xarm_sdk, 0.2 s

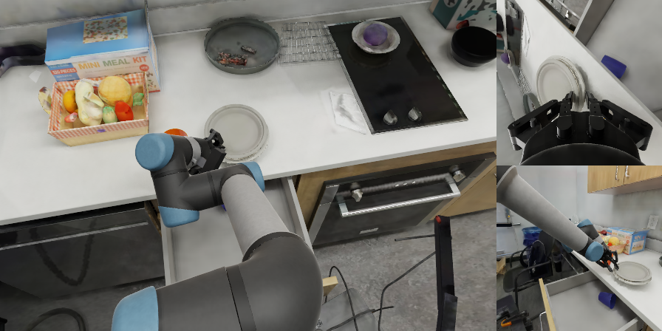R 643 -120 50, 26 -55 -80, -33 72 -60, 27. Camera 129 55 891, 45 -24 -86, -47 -88 0
arm.set_servo_cartesian([642.5, -119.7, 49.9, -142.9, 0.2, -155.1])
arm.set_gripper_position(271)

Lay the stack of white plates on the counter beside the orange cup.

arm.set_servo_cartesian([642.3, -119.7, 38.1, -143.0, 0.1, -155.1])
arm.set_gripper_position(1)
